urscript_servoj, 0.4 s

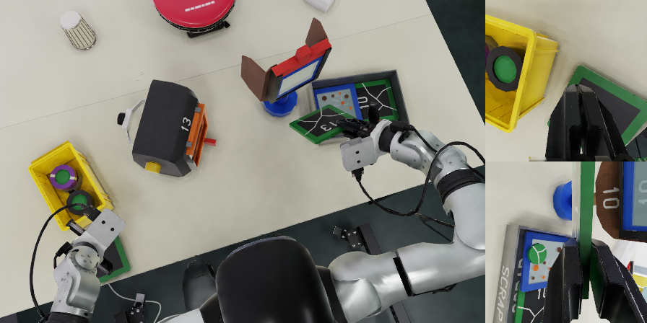R joints -39 -110 61 -2 21 -33 16, 282 -241 160, 60 47 -64, 70 7 71, 7. L joints 23 89 13 -30 -33 40 -28, 219 277 81, 41 -11 -90, -78 -56 -29, 0. Camera 81 20 955, 23 -7 -97, -28 -96 0
servoj([-0.6780, -1.9171, 1.0613, -0.0318, 0.3615, -0.5793, 0.2722]) # right
rq_move(233) # right
servoj([0.4090, 1.5527, 0.2296, -0.5176, -0.5772, 0.7056, -0.4917]) # left
rq_move(255) # left

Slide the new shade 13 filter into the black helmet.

servoj([-0.5562, -1.8431, 1.2054, 0.2504, 0.2224, -0.7134, -0.1433]) # right
rq_move(255) # right
servoj([0.3180, 1.4489, -0.0198, -0.4048, -0.3484, 0.5863, -0.3482]) # left
